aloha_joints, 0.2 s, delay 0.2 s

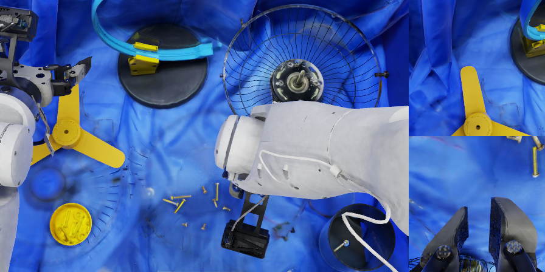R joints -149 96 114 -93 -62 -31 -6, 361 -81 75, -2 -4 -100, 30 95 -4, 17. L joints 69 -77 -84 -105 74 1 -62, 553 237 207, 79 -12 -61, -16 -99 -1, 120. Camera 186 4 1022, 27 -1 -96, -3 -100 0
[1.212, -1.338, -1.462, -1.831, 1.283, 0.014, -1.078, 1.00, -2.608, 1.678, 1.987, -1.629, -1.084, -0.544, -0.103, 0.14]

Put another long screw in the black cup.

[1.212, -1.338, -1.462, -1.831, 1.283, 0.014, -1.078, 1.00, -2.838, 1.687, 2.127, -1.375, -1.231, -0.666, -0.097, 0.14]
